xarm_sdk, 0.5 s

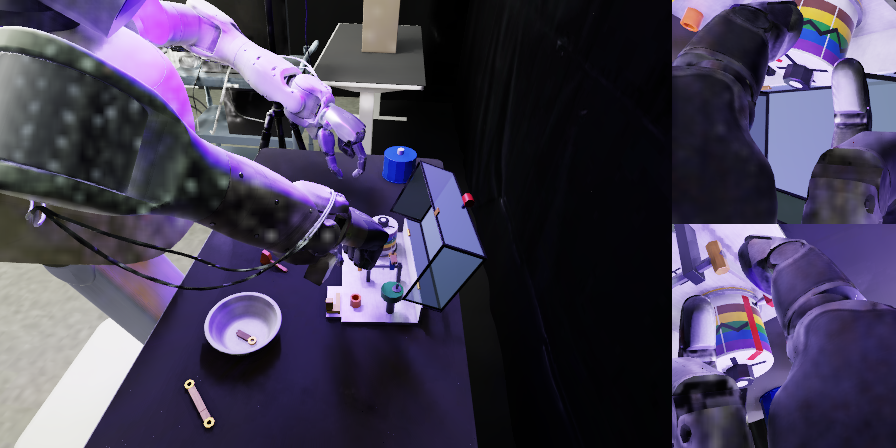R 469 -10 119, -5 18 -98, -91 -40 -3, 25, tips -48 -75 194, -45 -110 198, -27 -77 97, -7 -80 92, 12 -87 82. L 433 277 125, 11 -42 -90, 99 11 7, 24, tips -46 75 189, -44 111 194, -27 81 97, -7 82 90, 12 88 79. Camera 516 -567 653, -10 77 -63, 99 13 0
right.set_servo_cartesian([468.8, -9.6, 119.3, -178.3, 10.3, -65.8])
right.set_gripper_position(226)
right.move_thumb(-47.9, -74.7, 194.3)
right.move_index(-44.7, -110.1, 198.4)
right.move_middle(-27.5, -77.4, 97.4)
right.move_ring(-7.3, -79.9, 92.3)
right.move_little(11.9, -86.8, 81.9)
left.set_servo_cartesian([433.0, 277.4, 124.8, 175.4, 25.5, 94.5])
left.set_gripper_position(216)
left.move_thumb(-45.7, 75.1, 188.7)
left.move_index(-44.1, 111.5, 193.6)
left.move_middle(-26.6, 80.9, 96.5)
left.move_ring(-7.1, 82.1, 89.6)
left.move_little(12.1, 88.3, 79.1)

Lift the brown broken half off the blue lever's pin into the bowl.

right.set_servo_cartesian([552.6, 42.4, 100.8, -179.7, 14.8, -84.0])
right.set_gripper_position(248)
right.move_thumb(-47.5, -75.4, 194.1)
right.move_index(-44.4, -109.4, 198.2)
left.set_servo_cartesian([433.1, 277.3, 124.8, 175.4, 25.4, 94.5])
left.set_gripper_position(238)
left.move_thumb(-45.7, 75.3, 188.7)
left.move_index(-44.1, 111.4, 193.6)
